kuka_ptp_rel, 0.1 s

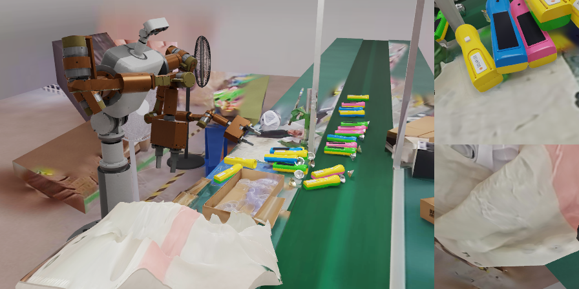R joints 58 23 -22 -115 96 99 7, 367 -505 308, 1 -28 -96, 83 -54 17, 84. L joints 81 94 -86 -118 33 34 -14, 418 444 98, 92 -1 -38, -15 -93 -33, 84. Camera 966 -1681 861, -32 88 -34, 94 34 0

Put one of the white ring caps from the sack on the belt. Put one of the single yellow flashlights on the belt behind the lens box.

R: PTP_REL {A1 -2.81, A2 2.13, A3 -0.37, A4 -0.42, A5 -0.20, A6 -3.06, A7 2.52}
R: GRIP(79.3)
L: PTP_REL {A1 1.69, A2 3.86, A3 -0.09, A4 0.18, A5 2.59, A6 -4.45, A7 -0.41}
L: GRIP(81.9)
